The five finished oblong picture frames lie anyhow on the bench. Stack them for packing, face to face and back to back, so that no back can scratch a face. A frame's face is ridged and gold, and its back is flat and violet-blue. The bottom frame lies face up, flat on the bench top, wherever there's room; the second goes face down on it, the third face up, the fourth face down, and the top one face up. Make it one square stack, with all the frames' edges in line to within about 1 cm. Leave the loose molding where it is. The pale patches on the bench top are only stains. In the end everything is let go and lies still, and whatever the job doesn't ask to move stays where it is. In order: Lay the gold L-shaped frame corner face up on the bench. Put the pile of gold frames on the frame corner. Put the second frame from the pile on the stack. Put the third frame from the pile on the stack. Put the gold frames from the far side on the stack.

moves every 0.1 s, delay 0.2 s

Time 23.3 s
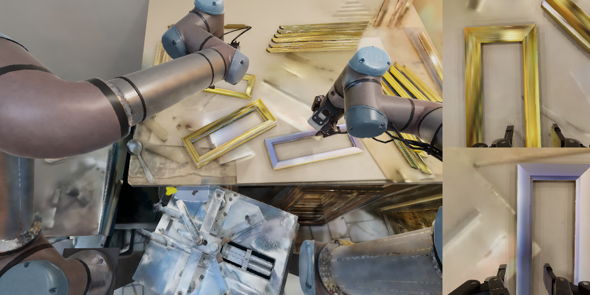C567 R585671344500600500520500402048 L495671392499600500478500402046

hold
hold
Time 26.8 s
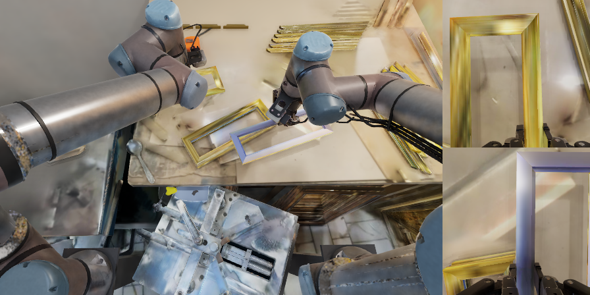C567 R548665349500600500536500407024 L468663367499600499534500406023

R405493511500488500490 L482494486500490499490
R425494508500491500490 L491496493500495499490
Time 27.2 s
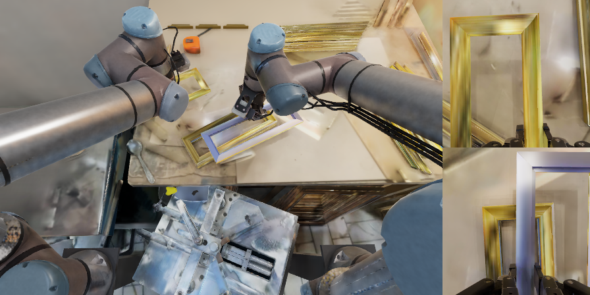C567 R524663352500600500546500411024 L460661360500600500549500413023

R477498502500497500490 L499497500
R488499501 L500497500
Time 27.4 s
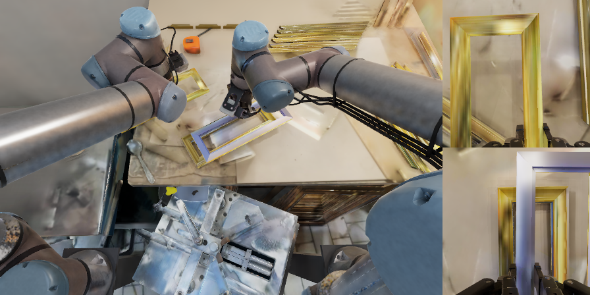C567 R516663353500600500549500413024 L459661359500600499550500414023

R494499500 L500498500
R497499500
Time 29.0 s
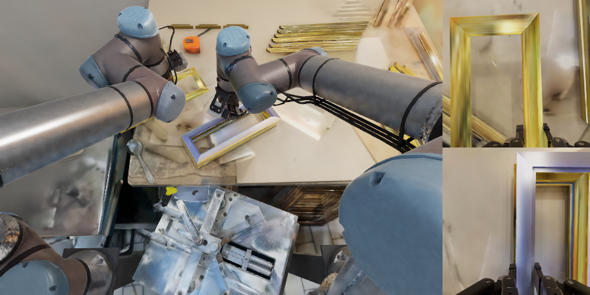C567 R508668354500600500551500414024 L459660359500600500551500414023

R500506500500500500524
R500503500500500500524
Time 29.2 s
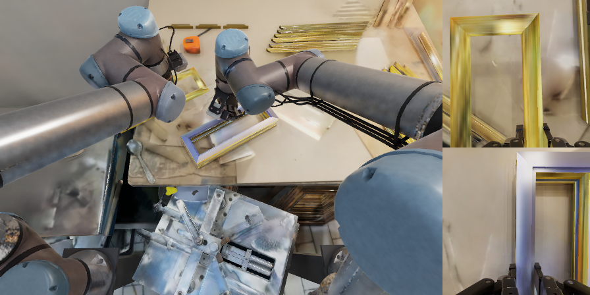C567 R508670355500600500551500414024 L459660359500600500551500414023

R500502499500500500524
R500502499500500500524
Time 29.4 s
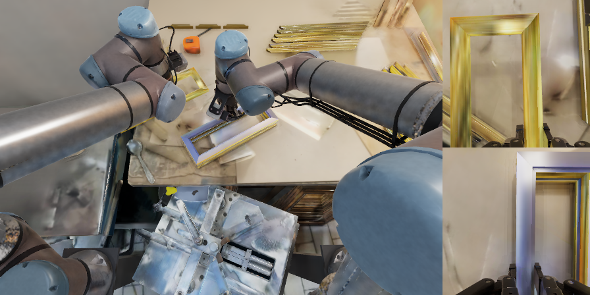C567 R508671355500600500551500414024 L459660359500600500551500414023

R500501499500500500519
hold
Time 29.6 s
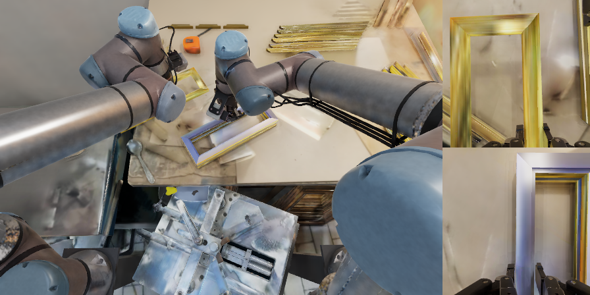C567 R508671355500600500551500414036 L459660359500600500551500414023

hold
hold
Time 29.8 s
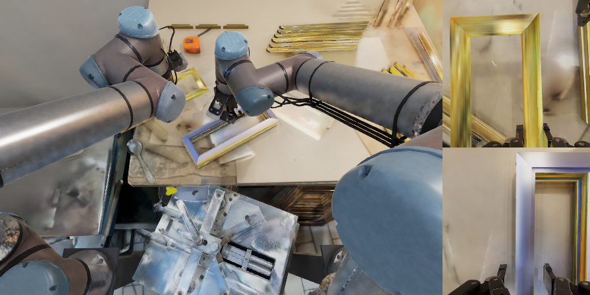C567 R508671355500600500551500414047 L459660359500600500551500414023

hold
R500491500
R500482500
R517466502 L508500498
R534452504 L516500496
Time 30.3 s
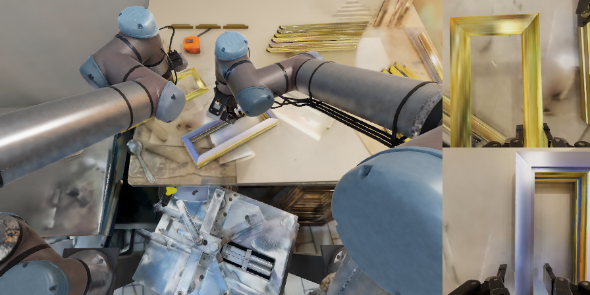C567 R508671354500600500551500414047 L459660359500600500551500414023

R561457506 L537499490
R582465508 L555499485
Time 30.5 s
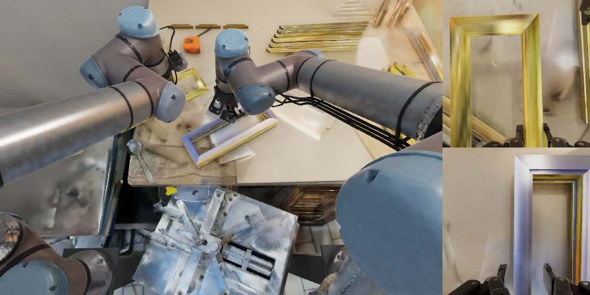C567 R509668354500600499551500414047 L459660359500600500550500414023

R597477507 L573498479
R606486508 L584498475
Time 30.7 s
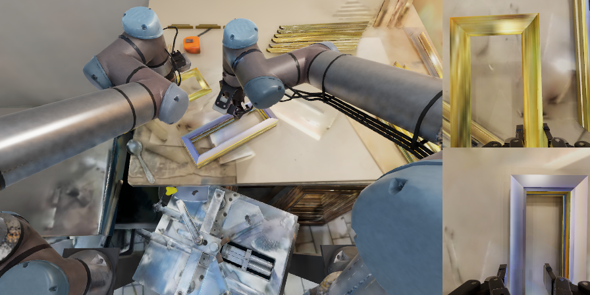C567 R515662355500600500551500414047 L463660358500600500550500414023

R610491508 L591498473
R612493508 L594498472
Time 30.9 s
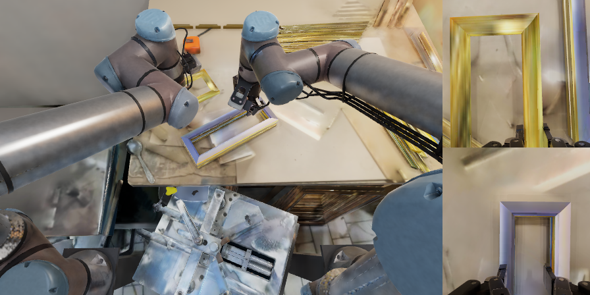C567 R526659356500600500551500414047 L471660356500600500550500414023

R612494508 L596499471
R613495508 L596499471
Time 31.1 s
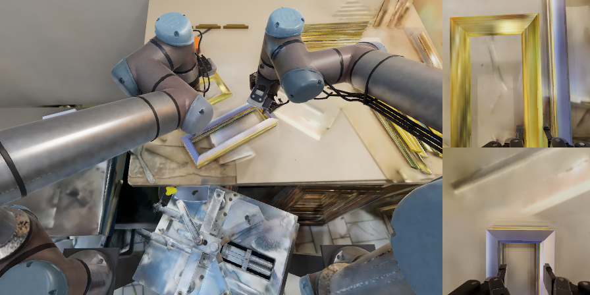C567 R539658357500600500551500414047 L482659353500600500550500414023

R604495507 L589499473
R596496506 L582499475
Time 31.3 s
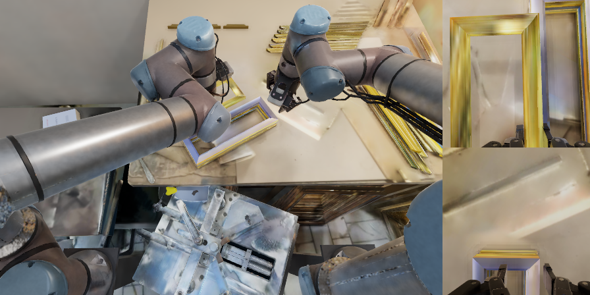C567 R552658358500600500551500414047 L493659350500600500550500414023

R576496505 L564499480
R558497504 L549499484
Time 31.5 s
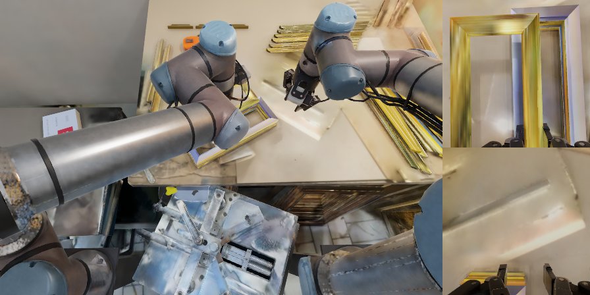C567 R565657359500600500551500414047 L504659346500600500550500414023

R538498502 L532500490
R523498501 L519500494
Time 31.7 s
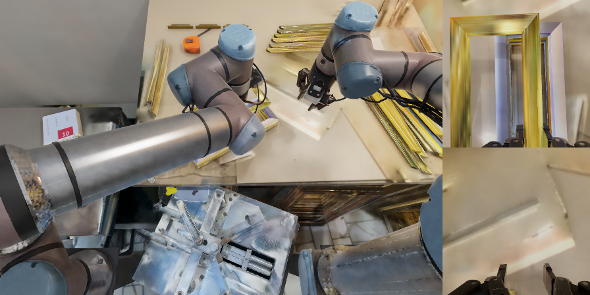C567 R575657360500600500551500414047 L513659344500600500550500414023

R512499501 L510501497
R506499501 L504501498
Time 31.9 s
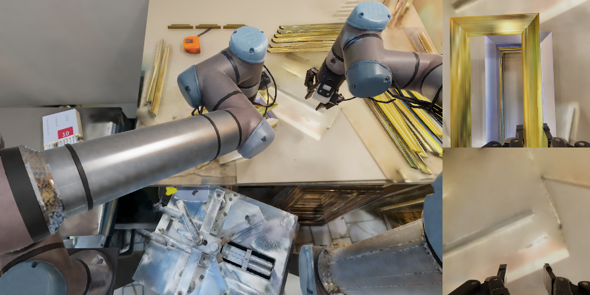C567 R580657360500600500551500414047 L517658342500600500550500414023

R503499501
R502499500
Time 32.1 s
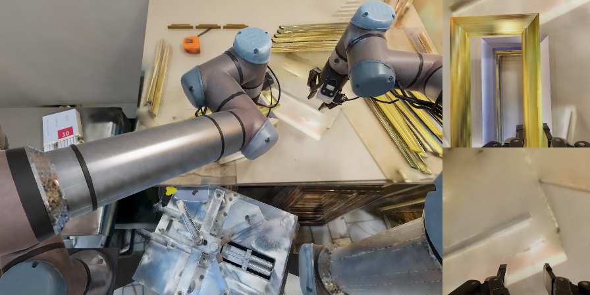C567 R582657360500600500551500414047 L519658342500600500550500414023

R502499500
hold
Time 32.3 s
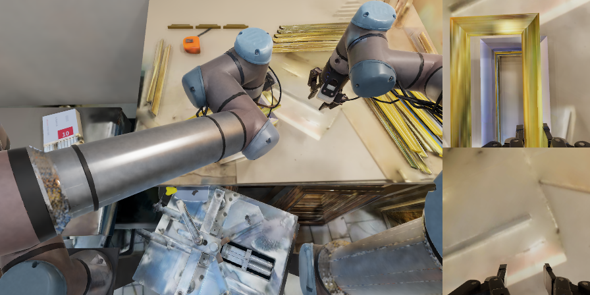C567 R582657360500600500551500414047 L519658342500600500551500414023

hold
hold
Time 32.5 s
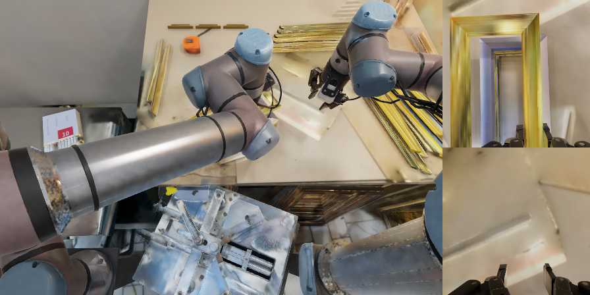C567 R582656360500600500551500414047 L519659341500600500551500414023

hold
hold
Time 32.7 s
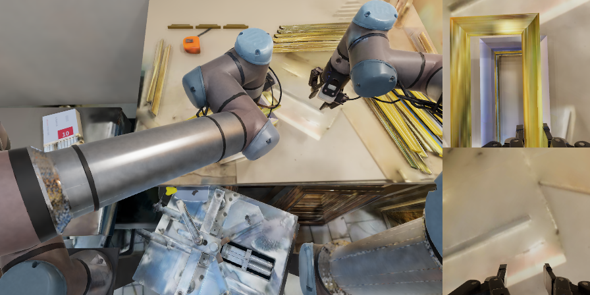C567 R583656360500600500551500414047 L519659341500600500551500414023

L500509491
L501519481
L502525480
L503527481
L502524487
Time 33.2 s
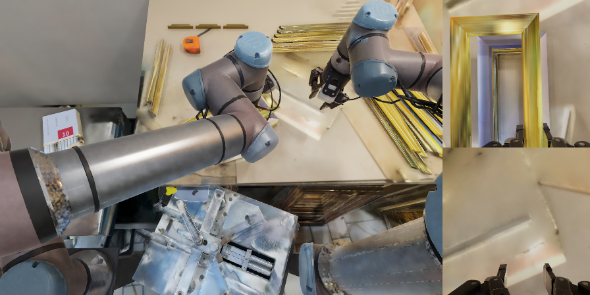C567 R583656360500600500551500414047 L519661340500600499551500414023

L502520492
L501515495
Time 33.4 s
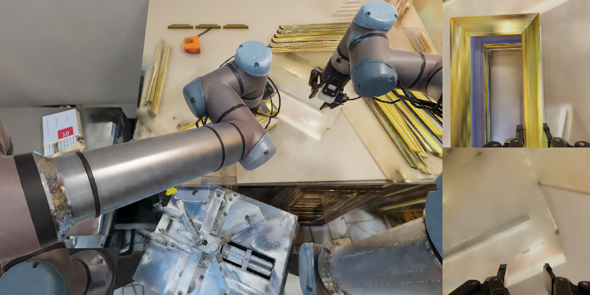C567 R583656360500600500551500414047 L519664337500600500551500414023

L501510497
L501506498500500500523
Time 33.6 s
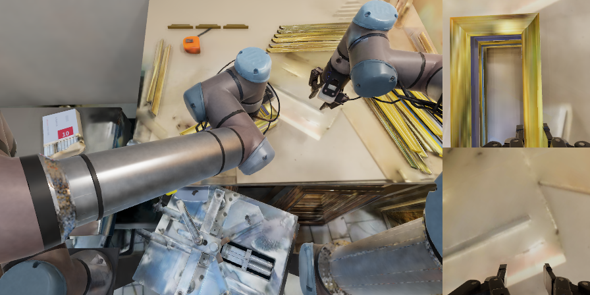C567 R583656360500600500551500414047 L519666336500600500551500414023

L501503499500500500523
L501502500500500500523
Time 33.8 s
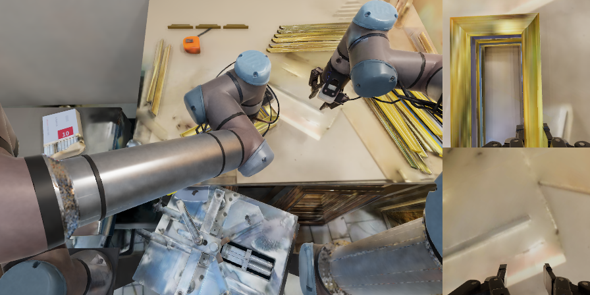C567 R583656360500600500551500414047 L520668336500600500551500414023

L500501500500500500523
L500501500500500500523
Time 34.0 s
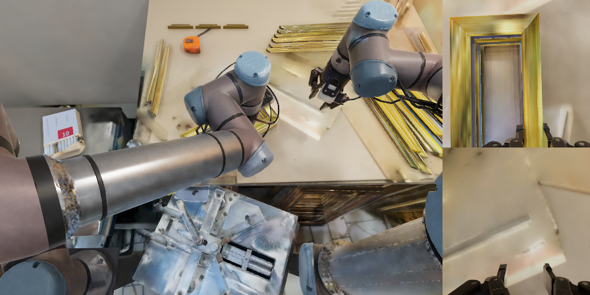C567 R583656360500600500551500414047 L520668336500600500551500414024

L500500500500500500509
hold
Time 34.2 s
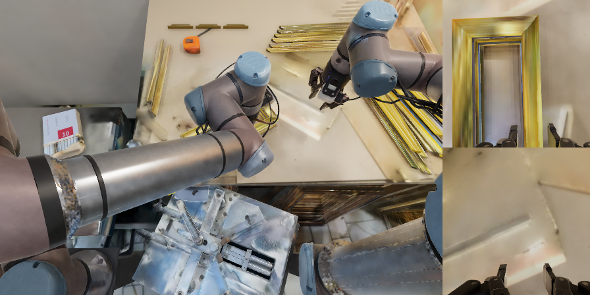C567 R583656360500600500551500414047 L520668336500600500551500414042

hold
L500490500
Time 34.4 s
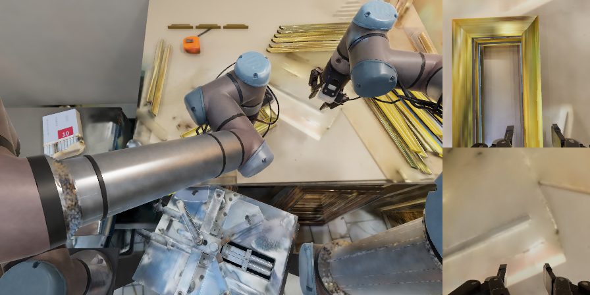C567 R583656360500600500551500414047 L520668336500600500551500414046

L500480500
L490454500
L482430500
L467423500
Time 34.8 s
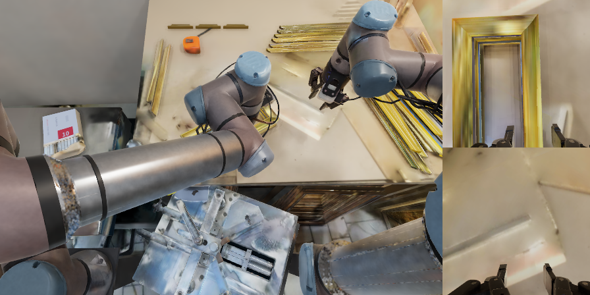C567 R583656360500600500551500414047 L519667336500600499551500414046

L455423500
L456438500
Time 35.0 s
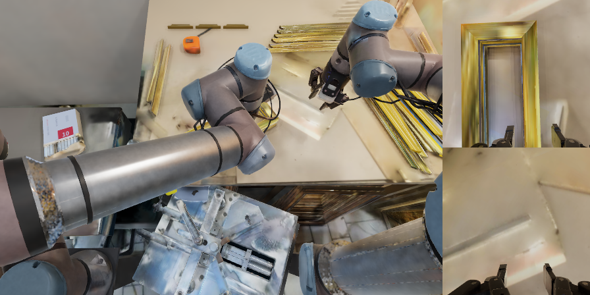C567 R583656360500600500551500414047 L518660336500600499550500414046

L461452500
L472469500
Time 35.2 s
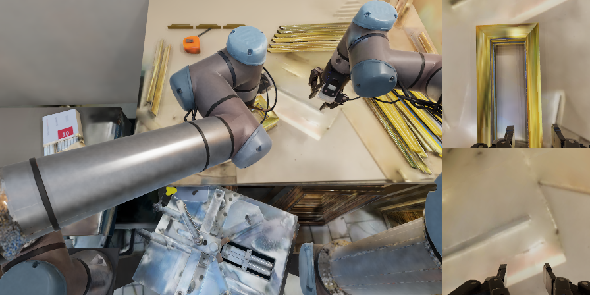C567 R583656360500600500551500414047 L513651336500600499551500414046

L482482500
L489490500
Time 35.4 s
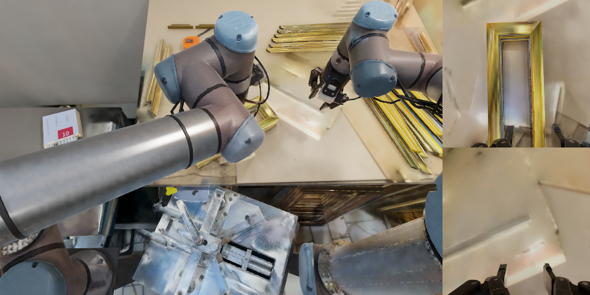C567 R583656360500600500551500414047 L508644336500600500551500414046

L494494500
L497497500
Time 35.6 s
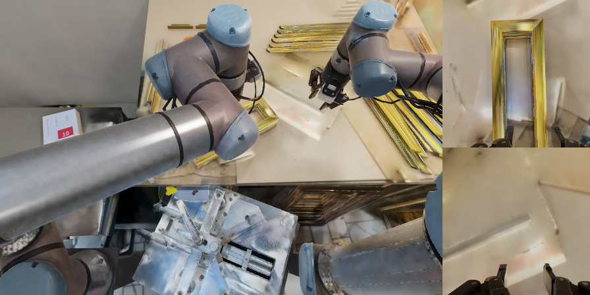C567 R583656360500600500551500414047 L506642336500600500551500414046

hold
hold
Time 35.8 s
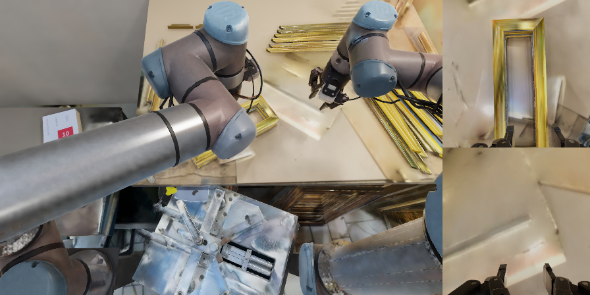C567 R583656360500600500551500414047 L505641336500600500551500414046

L502501500
L502502500
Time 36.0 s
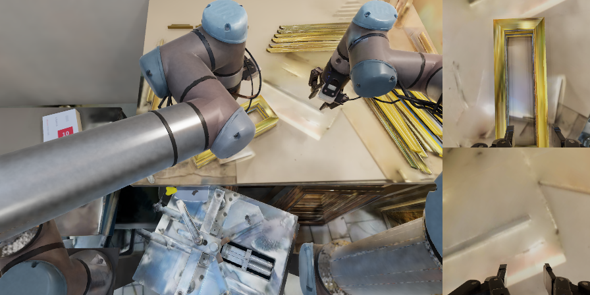C567 R583656360500600500551500414047 L504640336500600500551500414046

L502502500
L502502500
L502501500
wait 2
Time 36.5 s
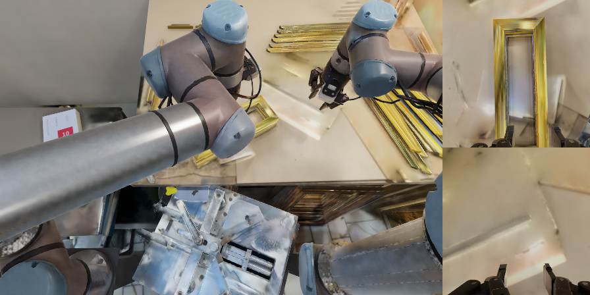C567 R583656360500600500551500414047 L504641336500600500551500414046

hold
hold
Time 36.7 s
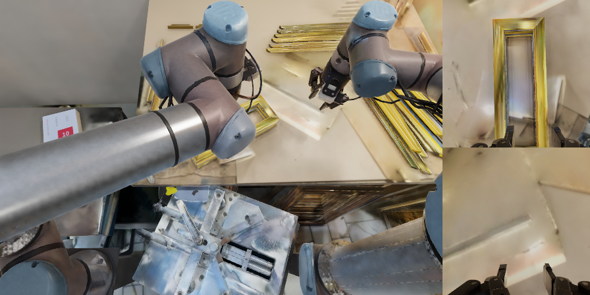C567 R583656360500600500551500414047 L505641336500600500551500414046

hold
hold
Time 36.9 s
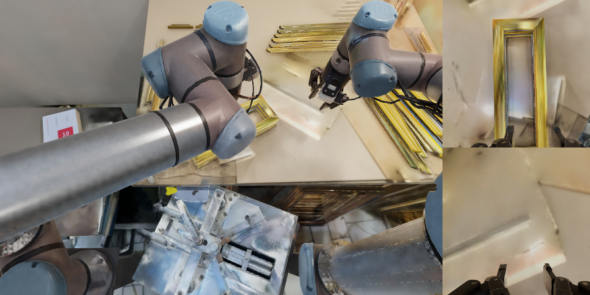C567 R583656360500600500551500414047 L505641336500600500551500414046

hold
hold
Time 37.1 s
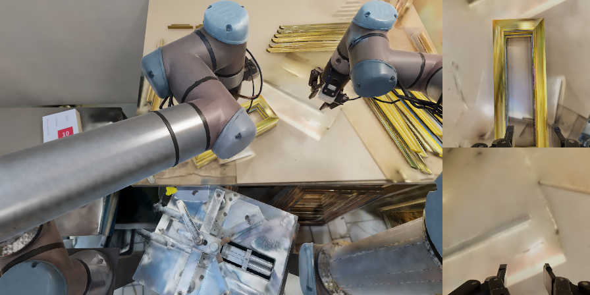C567 R583656360500600500551500414047 L505641336500600500551500414046

hold
hold
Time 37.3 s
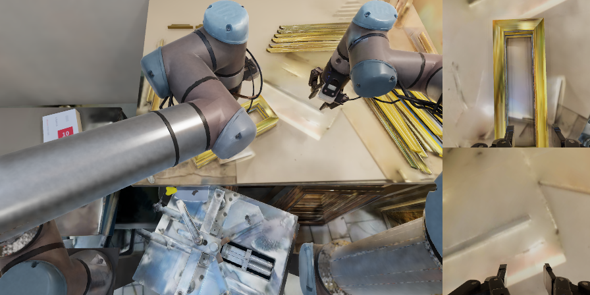C567 R583656360500600500551500414047 L505641336500600500551500414046

hold
hold
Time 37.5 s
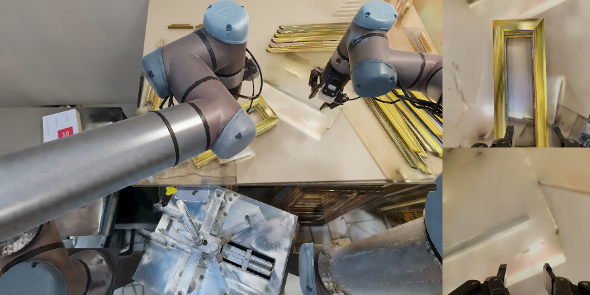C567 R583656360500600500551500414047 L505641336500600500551500414046

hold
hold
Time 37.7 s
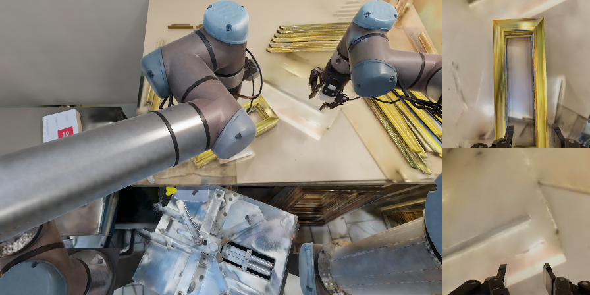C567 R583656360500600500551500414047 L505641336500600500551500414046

done
